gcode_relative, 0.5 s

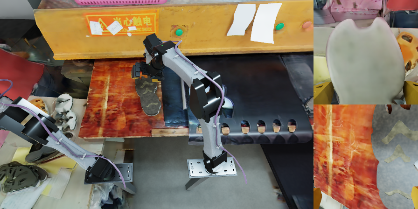R 403 52 292, 16 47 -87, 13 -88 -45, 93. L 266 712 211, 20 55 -81, 98 -17 13, 72. Camera -154 4 970, 51 -1 -86, -5 -100 -2

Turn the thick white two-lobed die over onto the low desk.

T1 G91 G1 X0.4 Y-0.7 Z-21.4 A-7.3 B0.2 C2.1 S93.0
T2 G91 G1 X-10.1 Y44.8 Z-56.4 A1.4 B2.3 C0.8 S30.1
